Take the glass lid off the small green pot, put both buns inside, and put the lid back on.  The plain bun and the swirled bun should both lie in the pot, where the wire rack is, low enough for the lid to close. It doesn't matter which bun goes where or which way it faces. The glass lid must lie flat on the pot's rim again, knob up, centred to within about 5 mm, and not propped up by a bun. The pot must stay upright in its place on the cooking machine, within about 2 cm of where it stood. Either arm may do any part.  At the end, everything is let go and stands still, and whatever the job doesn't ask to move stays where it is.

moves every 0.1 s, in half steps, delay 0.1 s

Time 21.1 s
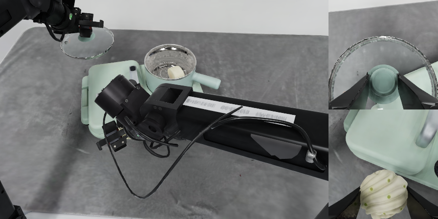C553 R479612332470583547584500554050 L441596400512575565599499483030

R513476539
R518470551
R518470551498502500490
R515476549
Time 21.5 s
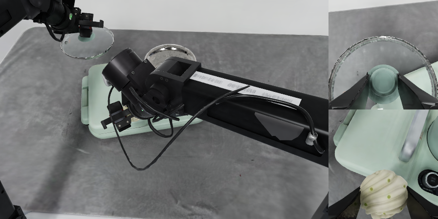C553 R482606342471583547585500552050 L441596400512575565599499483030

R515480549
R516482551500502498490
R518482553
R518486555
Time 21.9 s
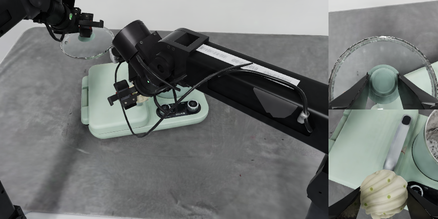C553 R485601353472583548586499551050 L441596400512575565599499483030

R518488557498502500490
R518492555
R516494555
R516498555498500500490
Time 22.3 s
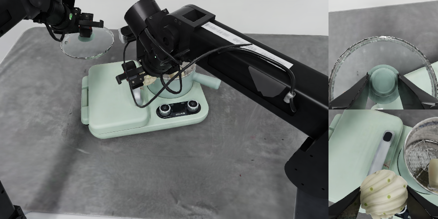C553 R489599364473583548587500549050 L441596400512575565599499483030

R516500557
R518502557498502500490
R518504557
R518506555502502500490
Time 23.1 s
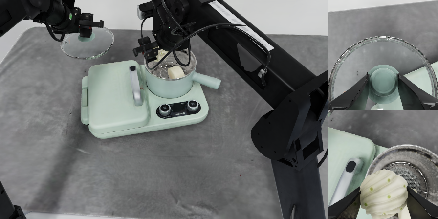C553 R496601385474582551589500546050 L441596400512575565599499483030

R512522559506502504490
R510532553
R507540548
R504550534
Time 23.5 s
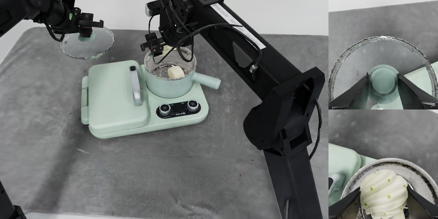C553 R499606395474580553589499545050 L441596400512575565599499483030

R502556524
R495554514498500502490
R495542510498500502490
R494536506494500498490
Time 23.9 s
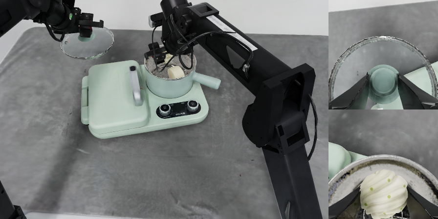C553 R500616397474581552589499545050 L441596400512575565599499483030

R496540502490500497490
R500526498492500497515
R500512500496500500515
R498504502498500500510
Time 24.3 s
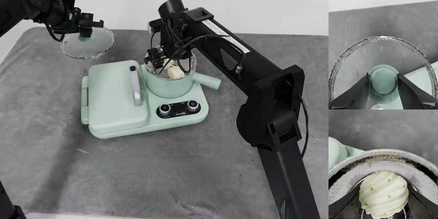C553 R500620397476584549589499545063 L441596400512575565599499483030

R498504502
R500478500504500504500
R500450500508500505500
R503424492511500507500 L520500497500504500490
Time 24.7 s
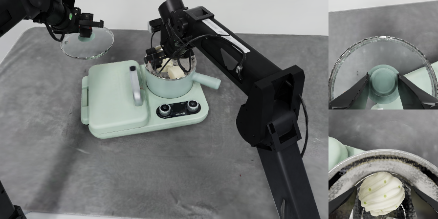C553 R500618397475583549589500545064 L441596400512575565599499483030

R511416479511500507500 L540500493500508500490
R509444479504500504500 L538500493500506500490
R510466473502500502522 L542500495500506500490
R517478461500500500522 L546500495500508500490
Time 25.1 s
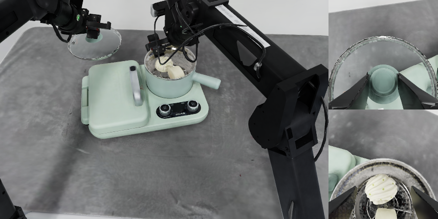C553 R502606393473580553589500545074 L448596399515575564598498479030

R521472454504500504512 L556500494500510500490
R519466457508500505500 L560498492500512500490
R519474457508500505500 L558498492500512500490
R521480456510500505500 L558500492500512500490
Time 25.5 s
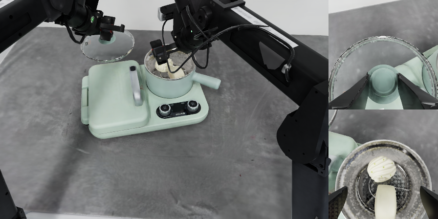C553 R507602383473579554589500545086 L460596397520575563596498471030

R521482454513500507500 L558500494500512500490
R519480457513500507500 L558500492500512500490
R519480457513500507500 L558498492500512500490
R521482456513500507500 L560498492500512500490
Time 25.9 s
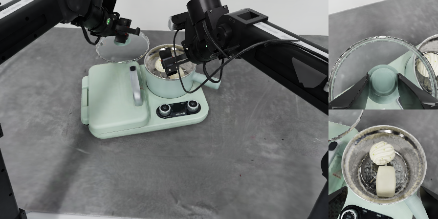C553 R512600373470576558589500546086 L471596395526575561593498463030

R521484454513500507500 L558500492500514500490
R521482456513500507500 L558502492500514500490
R521482454513500507500 L558500492500514500490
R521482454513502507500 L559500490500514500490
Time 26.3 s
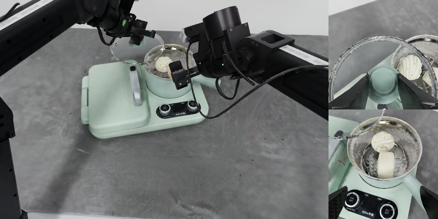C553 R517599363468571563589500546086 L482596394531575559589498455030

R521484454513502507500 L561500490500514500490
R523484456511502507500 L559500490500512500490
R514486475508502505500 L538500493500508500490
R511486483506502504500 L532500494500506500490
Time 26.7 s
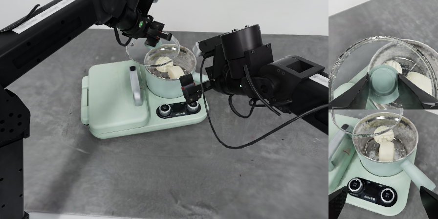C553 R522598354466567566589500546086 L493597392536575556586498448030

R511488481506502504500 L530500498500506502490
R513488479506500504500 L534500496500506502490
R507490487504500504500 L524504494
R502492498 L518502497500504502490
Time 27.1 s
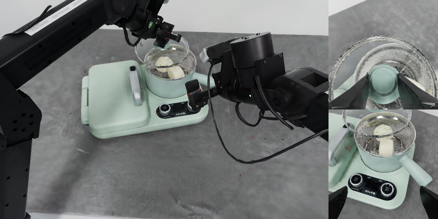C553 R524597350465565568589500546086 L499597391538575554583498445030

R500492502 L514500499
R498492502 L516500499
R498492502 L518502497500502500490
R498492502 L516502499500502500490
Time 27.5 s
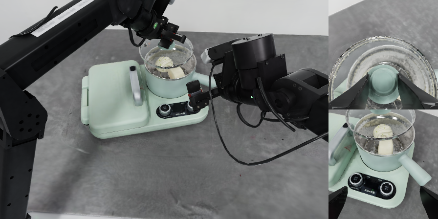C553 R524597350465565568589500546086 L501596391538575554583498444030

R498492500 L516502499500502500490
R498494500 L512500499
L508500499
hold
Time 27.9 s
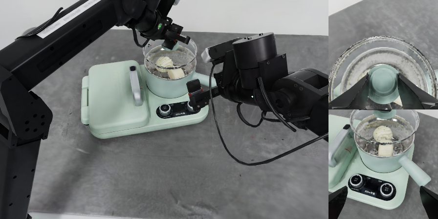C553 R524596350465564568589500546086 L503596391539575554582498443030

hold
hold
L502512500
L502522498
L502528498
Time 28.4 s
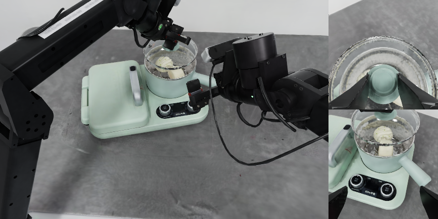C553 R524596350465564568589500546086 L503600390539576553582498443030

L502518500
L502502502
L500500502
L500504502
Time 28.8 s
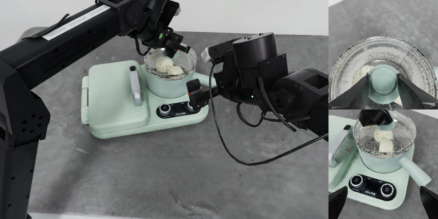C553 R524596350465564568589500546086 L503604390539576553582498443030

L500508502
hold
L500502502
L500504502
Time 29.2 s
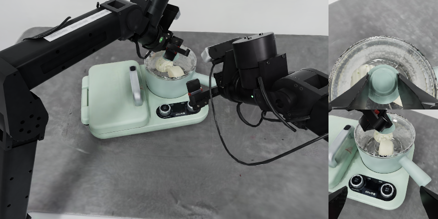C553 R524596350465564568589500546086 L504606390539575553582498443030

hold
hold
hold
hold
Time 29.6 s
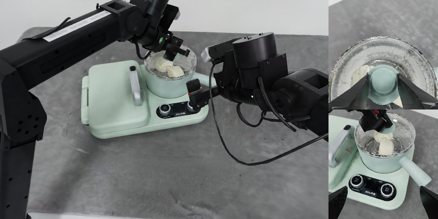C553 R524596350465564568589500546086 L504606390539575554582498443030

hold
L500502500500500500531
L500502500500500500531
L498504498498500502522
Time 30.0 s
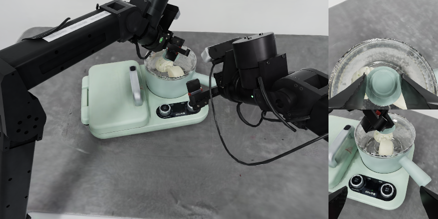C553 R524596350465564568589500546086 L504605391540573555582498443055

L496506494496500502505
L485486481496502502527
L478466469498502502527
L469446458498500500515
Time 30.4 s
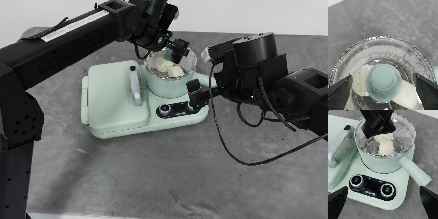C553 R524596350465564568589500546086 L502602388539575554582498443084

L465440452
L469448452
L473456456
L484480473
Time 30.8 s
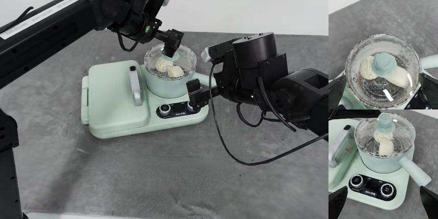C553 R524596350465564568589500546086 L496590380540574555582498443085

L493500486
L500508494
L500506496
L500504498
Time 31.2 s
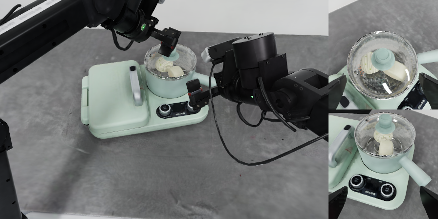C553 R524596350465564568589500546086 L495589379539574554582498443085

L500504498
hold
hold
hold
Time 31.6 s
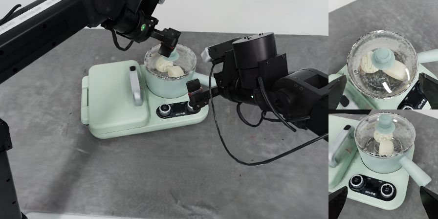C553 R524596350465564568589500546086 L495589379539575554582498443085

hold
hold
hold
hold
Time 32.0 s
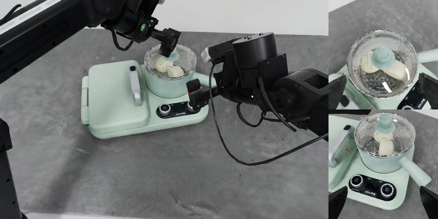C553 R524596350465564568589500546086 L495589379539575554582498443085

hold
hold
hold
hold
